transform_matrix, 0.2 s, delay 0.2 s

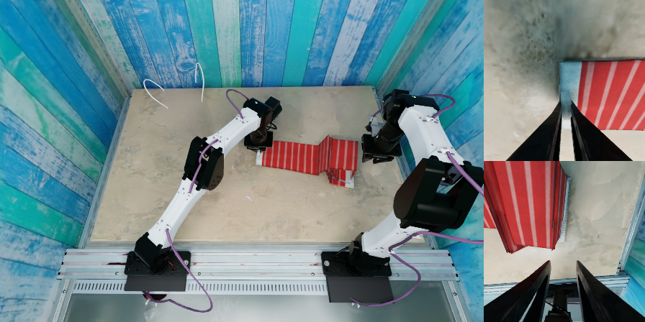R 294 -366 149, -1 0 -100, -14 -99 0, 31. L 416 -20 17, 4 -4 -100, -9 -100 4, 11. Camera -108 22 852, 49 2 -87, 1 -100 -2
right matrix: 0.991 -0.136 -0.010 0.294 -0.136 -0.991 -0.001 -0.366 -0.010 0.002 -1.000 0.149; gripper: 0.031
left matrix: 0.995 -0.087 0.042 0.416 -0.085 -0.996 -0.042 -0.020 0.046 0.038 -0.998 0.017; gripper: 0.011

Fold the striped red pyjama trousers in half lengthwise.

right matrix: 0.991 -0.136 -0.011 0.294 -0.136 -0.991 -0.001 -0.366 -0.010 0.002 -1.000 0.149; gripper: 0.030
left matrix: 0.995 -0.086 0.041 0.415 -0.085 -0.996 -0.032 -0.021 0.044 0.029 -0.999 0.017; gripper: 0.000
